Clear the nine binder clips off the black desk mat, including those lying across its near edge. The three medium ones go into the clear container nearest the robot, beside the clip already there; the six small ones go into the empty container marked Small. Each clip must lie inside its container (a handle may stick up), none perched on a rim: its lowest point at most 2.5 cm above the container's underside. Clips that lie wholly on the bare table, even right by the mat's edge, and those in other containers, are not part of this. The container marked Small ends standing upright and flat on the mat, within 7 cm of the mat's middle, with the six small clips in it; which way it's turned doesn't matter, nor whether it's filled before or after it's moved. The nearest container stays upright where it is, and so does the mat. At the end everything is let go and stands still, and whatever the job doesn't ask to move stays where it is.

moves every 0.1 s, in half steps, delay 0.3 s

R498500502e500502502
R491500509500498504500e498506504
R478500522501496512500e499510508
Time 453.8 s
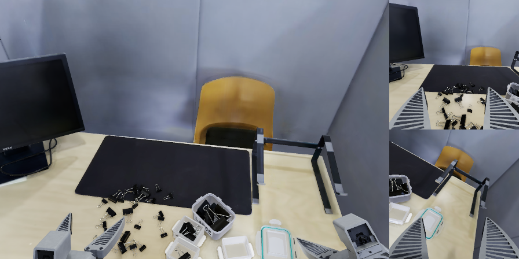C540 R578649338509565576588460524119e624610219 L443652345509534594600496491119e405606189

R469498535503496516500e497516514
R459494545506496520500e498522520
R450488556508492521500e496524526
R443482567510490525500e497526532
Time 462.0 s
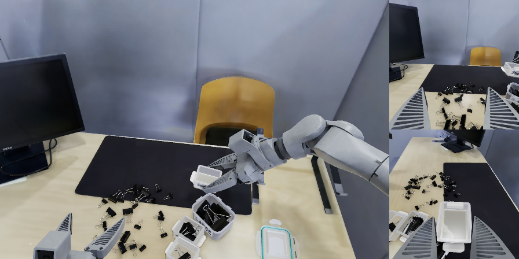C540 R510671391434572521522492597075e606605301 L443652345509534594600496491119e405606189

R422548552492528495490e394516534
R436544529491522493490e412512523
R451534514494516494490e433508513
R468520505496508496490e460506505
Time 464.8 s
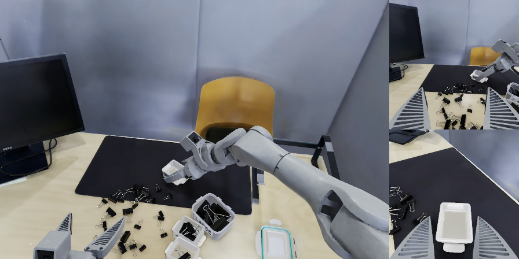C540 R485696415449578537556497583088e570615314 L443652345509534594600496491119e405606189

R510458495
R517432491
R523410490
R525404490
R525406490
R518444495
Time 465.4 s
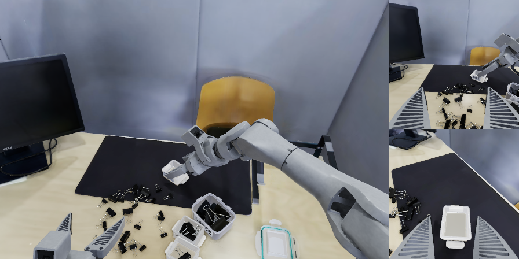C540 R486687414449577537556497583088e575613314 L443652345509534594600496491119e405606189

R508480501
R502496500
hold
hold
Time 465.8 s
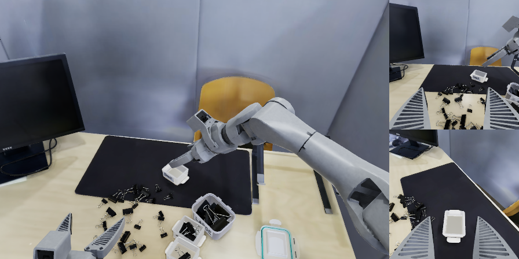C540 R490673412449577538556496583088e580607315 L443652345509534594600496491119e405606189

hold
hold
hold
hold
hold
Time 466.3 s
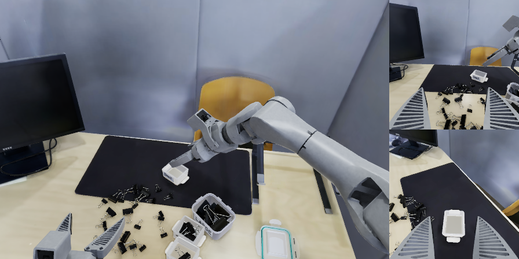C540 R490672412449577538556496583088e581607315 L443652345509534594600496491119e405606189

R504498500498502502500e504500498
R518484503499508510500e519508490
R543466511497518518500e540518477
R571458508496528522500e559526463
R603452506498534524500e576530450
R639446501500538522500e589530433
R668446489499540516500e594522422
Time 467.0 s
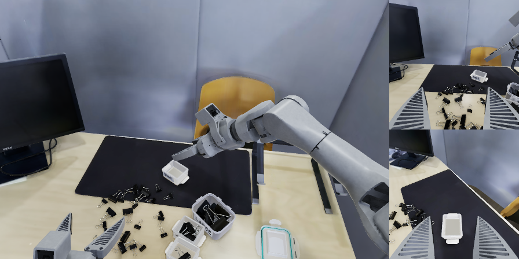C540 R494665414445572542563503578088e586609312 L443652345509534594600496491119e405606189

R680446470501538508500e596512414
R683450451502536498500e591500407
R671458434503530490500e585486405
R648464424503524484500e575476410
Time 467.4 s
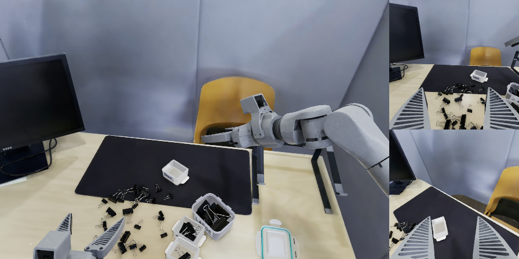C540 R520647415447563557580514558088e603612300 L443652345509534594600496491119e405606189

R620476420500520478500e562468419
R592482425500514478500e547466432
R566488441500508480500e534472447
R537504461499504486500e520482468
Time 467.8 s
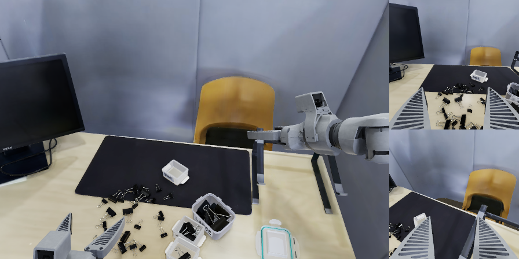C540 R551634404464563569591507541088e618609283 L443652345509534594600496491119e405606189

R515504483500502494500e507494485
R504506494
R502504498
hold
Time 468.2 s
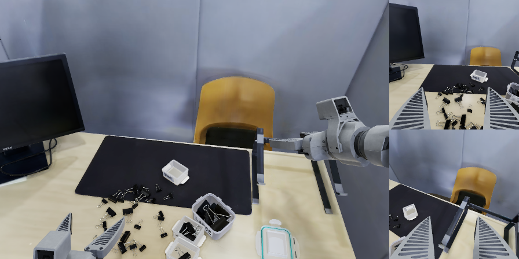C540 R563631394475565571593496536088e625604274 L443652345509534594600496491119e405606189

hold
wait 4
L503510516491504511500
L507520534480510522500
L512516545478514526492
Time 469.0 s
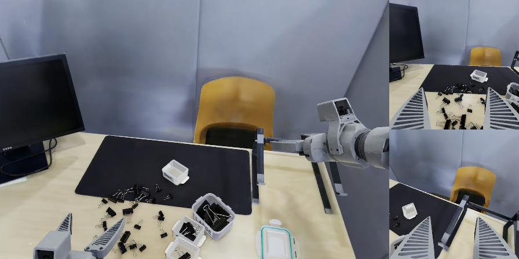C540 R563632394475566571593496536088e625604274 L443652345509534594600496491119e405608191

L512510551480514528492
L508506556480516528489e493632693
L505502560482518529493e437552724
L499502564480520532489e360418730
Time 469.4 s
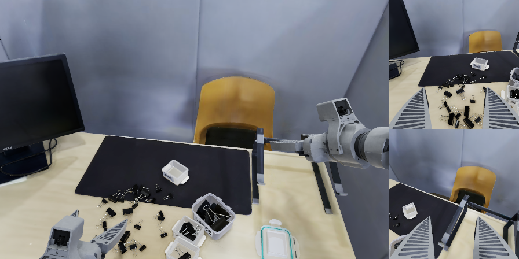C540 R563632394475566571593496536088e625604274 L444658349510547588599506486114e402620201

L495508567477524536493e309230750
L485518567471524538489e349190749
L477530566463522543493e411176746
L462530573463520545489e468232733
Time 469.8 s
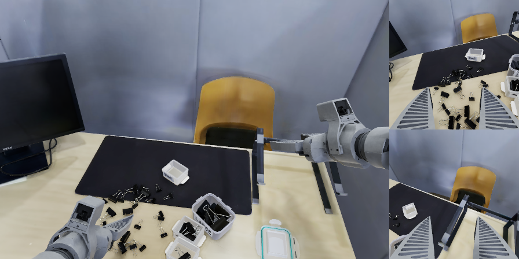C540 R563632394475566571593496536088e625604274 L449661357513559580595516473097e392629235

L437516589468518547492e506332704
L422496604473516544489e528392674
L436490605473520540493e541434665
L454486606471526536489e553444662
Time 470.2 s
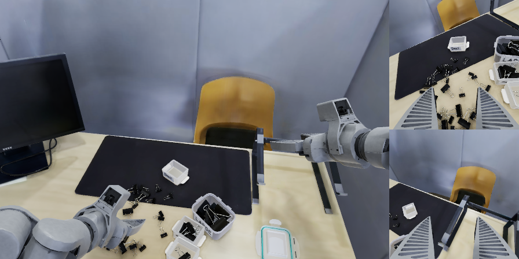C540 R563632394475566571593496536088e625604274 L457669362518574565585521452081e378600267

L472484605470534532492e561408664
L490484601470538528489e569368657
L486482603470538528493e582338646
L480480604470538528489e593338633
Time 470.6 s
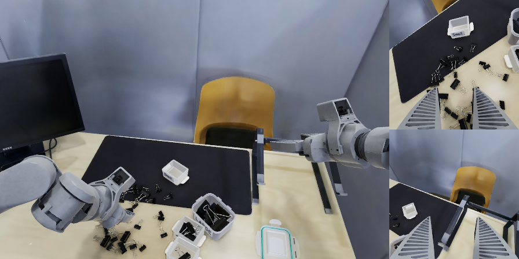C540 R563632394475566571593496536088e625604274 L452675371510586550576526440065e382591288

L474478606470540528493e606348622
L470478605470540526489e617356607
L469486595468540525492e632370598
L470480579475532520500e610392574
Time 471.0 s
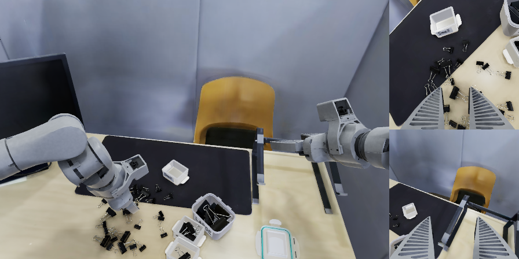C540 R563632394475566571593496536088e625604274 L456680380511594533561520423050e391578307

L470478575477532520500e613408563
L480476572481530516500e608432552
L495480561485524509500e593460541
L511482541494514502500
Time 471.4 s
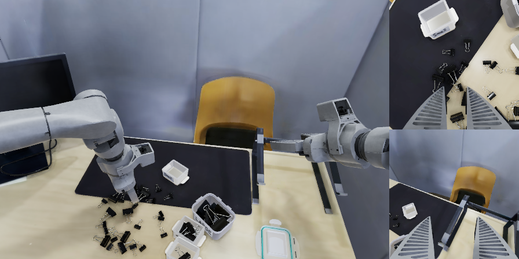C540 R563632394475566571593496536088e625604274 L455684389508598516546511412039e406565319

L510498523496510500500
L505504518494510500500
L505504516494508500500
L505506512494508502500
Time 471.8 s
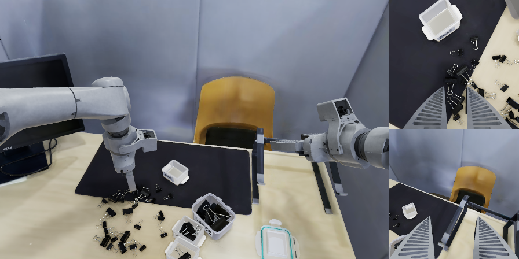C540 R563632394475566571593496536088e625604274 L453682398504600505533504406039e421558327

L503508510494508502500
L503508510496506500500
L501508510496506500500
L500508506496506500500
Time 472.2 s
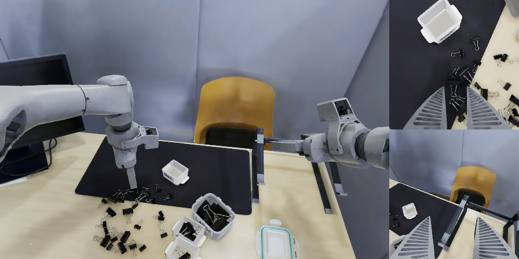C540 R563632394475566571593496536088e625604274 L454683401503600501528500404039e427559329

L502506502
L500504500
hold
hold
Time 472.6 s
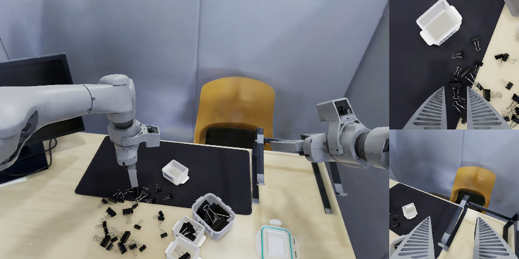C540 R563632394475566571593496536088e625604274 L455684403504600498524497403039e431560330

L498502498
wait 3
L502504500500498500500
L504508498
L504510500500496502500
L506508500
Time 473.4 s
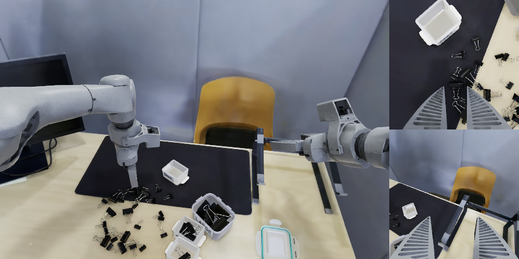C540 R563632394475566571593496536088e625604274 L455684403503600498524497403039e432561331

L506508500
L504510500
L504510500
L506508500
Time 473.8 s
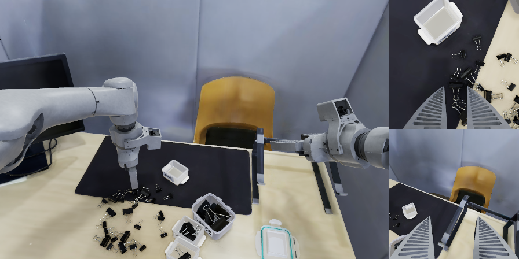C540 R563632394475566571593496536088e625604274 L455686403502600498525498403039e433562331

L506508500
L506510500
L508510499
L508508499
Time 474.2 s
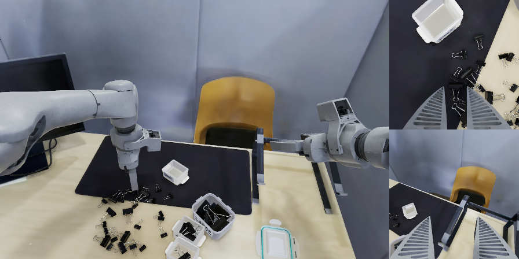C540 R563632394475566571593496536088e625604274 L454688403502600498525498403039e433563331

L506510500
L506510500
L506510500
L508508499
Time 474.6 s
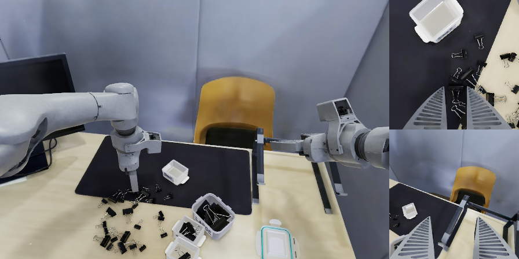C540 R563632394475566571593496536088e625604274 L454690403502600498525498403039e433564331

L506508500
L506506502
L506506502
L506506500
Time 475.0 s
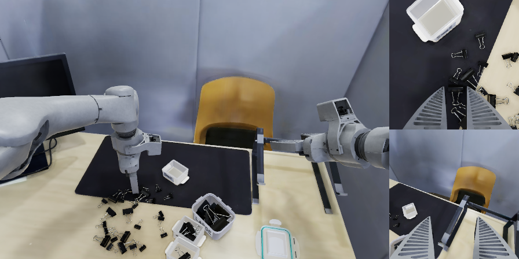C540 R563632394475566571593496536088e625604274 L454692403502600498525498403039e434565332

L506506500
L506506500
L506506502
L506506502
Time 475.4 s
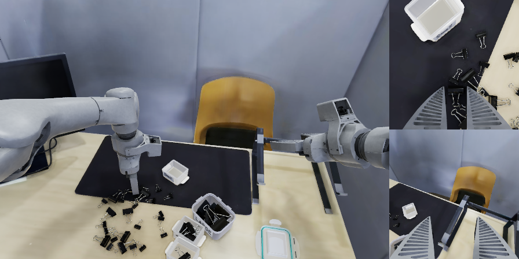C540 R563632394475566571593496536088e625604274 L454693403502600498525498403039e434566332

L506506502
L506506500
L506506500
L506506500
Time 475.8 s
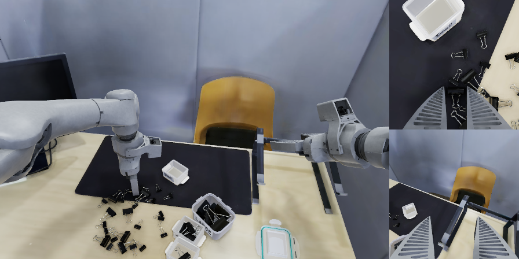C540 R563632394475566571593496536088e625604274 L454694403502600498525498403039e434567332

L506506500
L500500500
hold
L500498500
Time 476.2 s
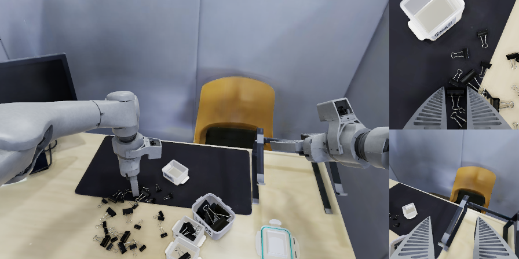C540 R563632394475566571593496536088e625604274 L454696403502600498525498403040e434568332

L502496500
L502494500
L502496500
L500496502500498500483
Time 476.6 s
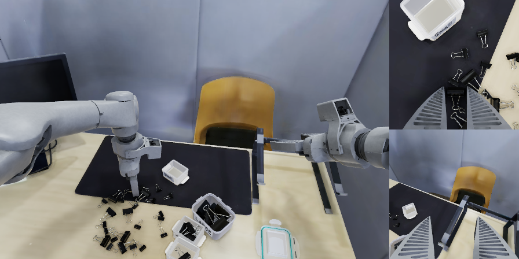C540 R563632394475566571593496536088e625604274 L454696403502600498525498403040e434568332

L500496502500498500483
L500496500500498500492
L500496500500498500492
L502498500500500500492
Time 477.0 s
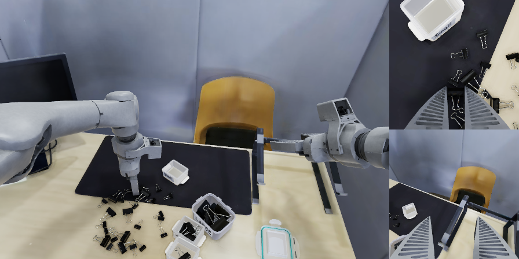C540 R563632394475566571593496536088e625604274 L455695403502600498525498403031e434568332

L500482502
L500466502
L500430502
L498402500
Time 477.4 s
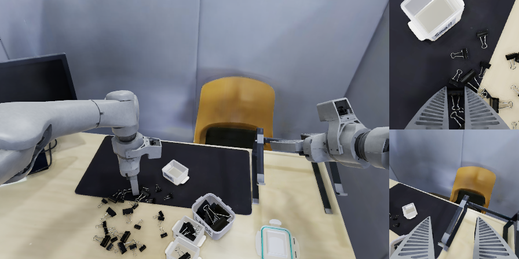C540 R563632394475566571593496536088e625604274 L454695402502600498525497403031e434567332

L500430506
L499472508
hold
hold
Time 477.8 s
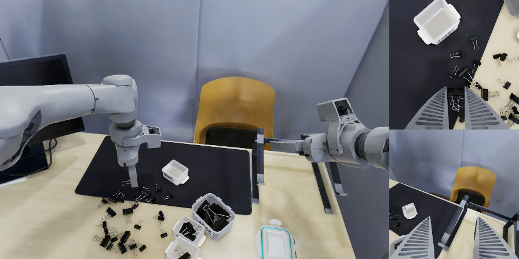C540 R563632394475566571593496536088e625604274 L455682402502600498525497403031e432560330

hold
L507488489500512500490
L514476477500526500490
L522476472500534500490
L524482472500538500490
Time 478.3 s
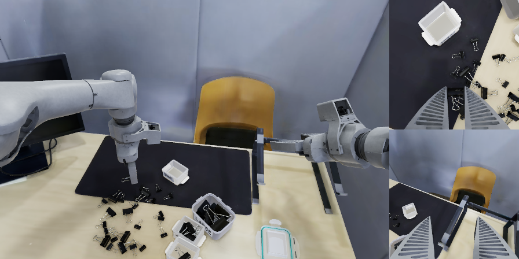C540 R563632394475566571593496536088e625604274 L455680402502600498524497403031e431557330

L524490470500540500490
L524492470502538500490
L526494470502538498490
L526496470500538498490
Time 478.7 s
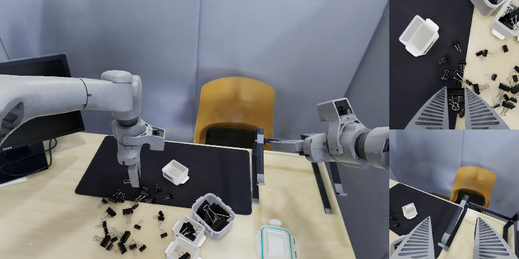C540 R563632394475566571593496536088e625604274 L459677396501600497501497400031e428553328

L524498470500538500490e497478492
L526498468500538500490e499476492
L530492474502540498490
L528494472502540498490
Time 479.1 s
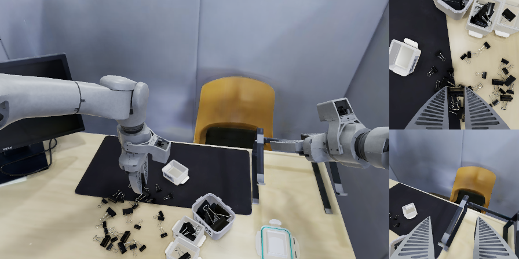C540 R563632394475566571593496536088e625604274 L464677389500600496474496403031e424550326

L526498470500540500490
L526498468500538500490
L525498466500538500490
L525498466500540498490
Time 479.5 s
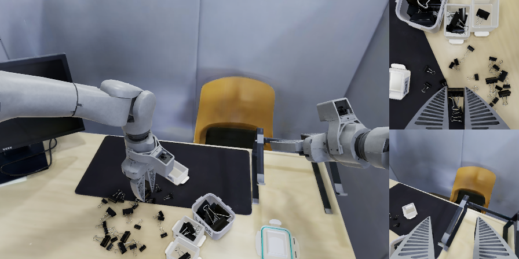C540 R563632394475566571593496536088e625604274 L470676382500600496449497414031e424546324

L526498468500540498490
L526498468500538500490e512480495
L528500468500538500490e516480497
L530496470502540498490
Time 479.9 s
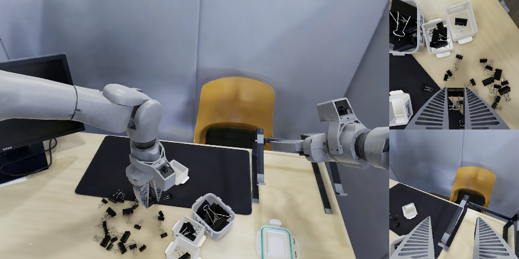C540 R563632394475566571593496536088e625604274 L475676375499600496428496431031e423545323

L528498468500540498490
L525498466500538500490
L525498466500538500490
L527498464500540500490
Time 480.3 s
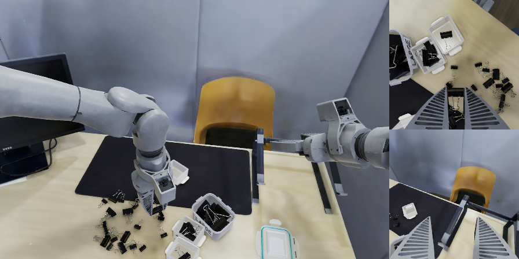C540 R563632394475566571593496536088e625604274 L479676369498600497414497450031e425542323

L529498466500540498490
L529498466500540498490
L527500466500540500490
L527500464500540500490
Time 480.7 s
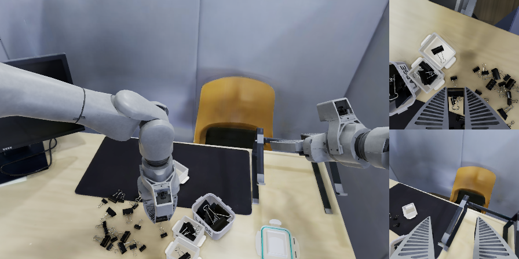C540 R563632394475566571593496536088e625604274 L485676361497600497403496477031e427541323

L527500464500540500490
L527500464500538500490
L527504464500538498490
L525508462498540498490
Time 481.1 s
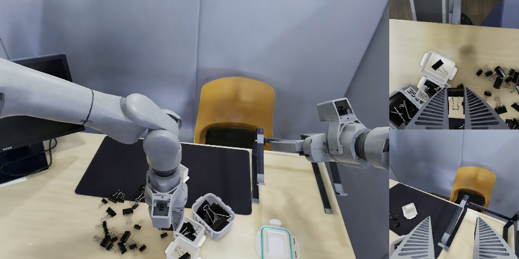C540 R563632394475566571593496536088e625604274 L489676353496600498400497505031e429540323

L525516460498540500490
L525524460498540500490
L519534466498530500490
L512542473498520500490
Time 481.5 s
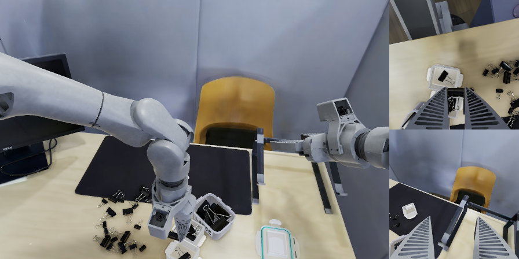C540 R563632394475566571593496536088e625604274 L494677347497600500405497531031e432540324

L509538483498510500490e505534516
L505532488e499532514
L500528494
L500522498
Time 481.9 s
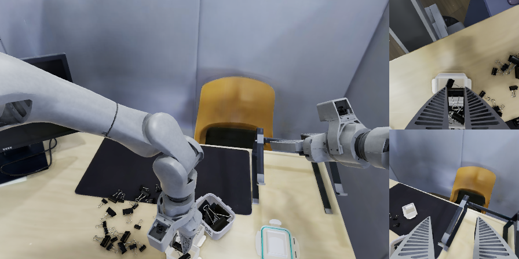C540 R563632394475566571593496536088e625604274 L497683342497600500412497548031e436543326

L502512500500500500514
L502508498500500500506
L502504498
hold
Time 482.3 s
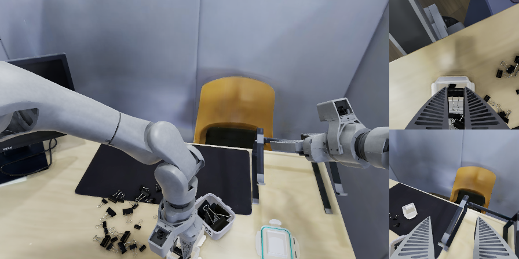C540 R563632394475566571593496536088e625604274 L497687341496600500413497548032e436547328

hold
hold
hold
L500486500
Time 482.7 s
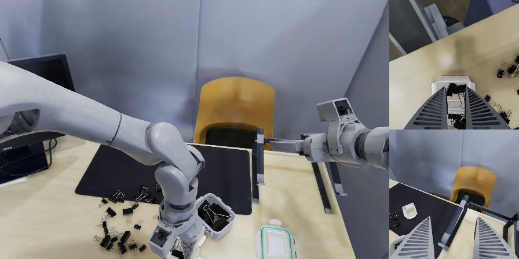C540 R563632394475566571593496536088e625604274 L498687341496600500412497548036e436547328

L500470500
L497442516
L495426535
L496448530
L499480512
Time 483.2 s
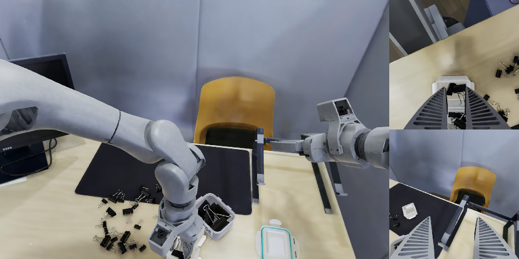C540 R563632394475566571593496536088e625604274 L497684341496600499413497549036e436546327

L500494500
L502494500
L502496500
L502496500
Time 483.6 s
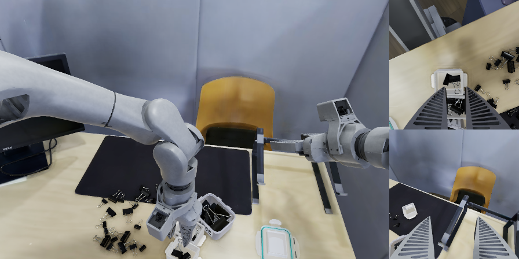C540 R563632394475566571593496536088e625604274 L496677345496600500413497549036e435542325

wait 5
L494500529500510500492
L489500559500518498492
L489504541500514500500
L489506539500514500500
L488506557500520500500
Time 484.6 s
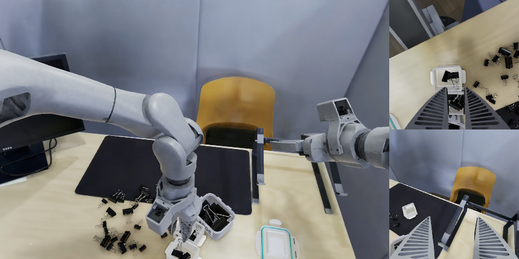C540 R563632394475566571593496536088e625604274 L496676349497600500415497552030e435542325

L483508562498520500500
L485508559498520500500
L483508562498520502500
L482512556498520502500
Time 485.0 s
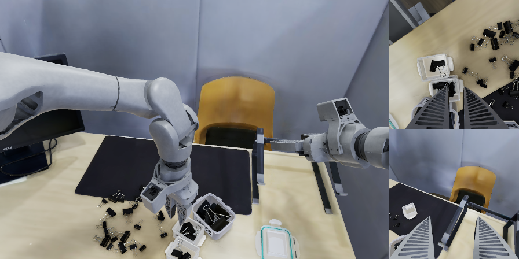C540 R563632394475566571593496536088e625604274 L494675361498600501422498562028e438546327

L482514554498520500500
L480516556498520500500
L482516552496518502500e548504502
L488524549496518500500e564494499
